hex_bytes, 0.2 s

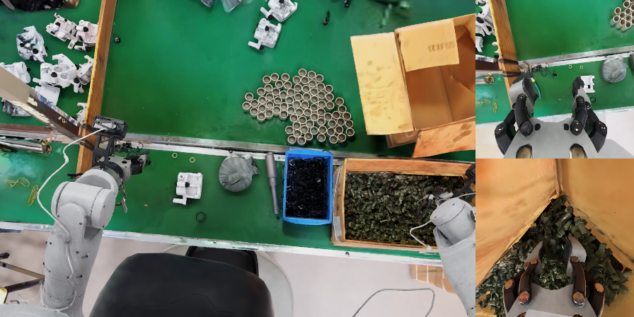R 575 1109 99, 37 87 34, 67 0 -74, 38. L -267 978 200, 12 79 60, 98 0 -20, 71. Camera 1173, 0 98 18, 100 0 0

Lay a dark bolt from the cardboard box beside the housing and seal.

8058007E5800800800AAA80080080080080080067A
